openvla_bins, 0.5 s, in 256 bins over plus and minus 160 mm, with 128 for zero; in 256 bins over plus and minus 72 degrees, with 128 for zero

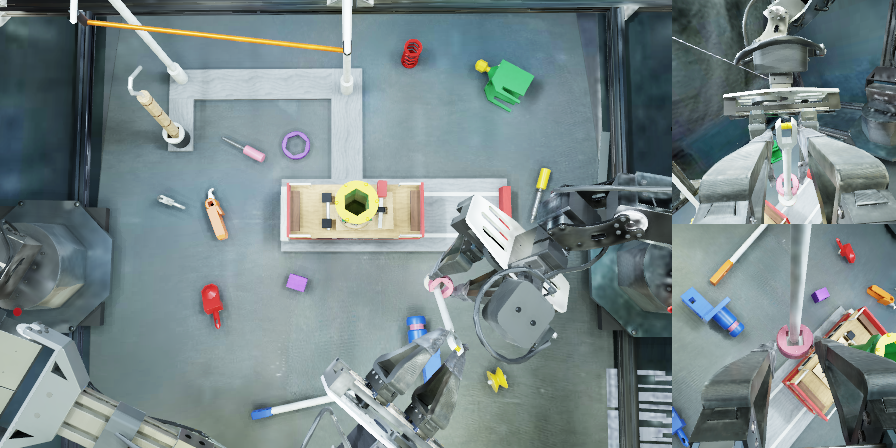R 130 67 627, -57 40 71, -73 -65 -22, 28. L 112 120 530, 68 -74 0, 72 66 21, 15. Camera 857, -2 -8 -100

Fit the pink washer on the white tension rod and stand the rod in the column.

126 131 130 128 128 128 0 128 128 128 128 128 128 0
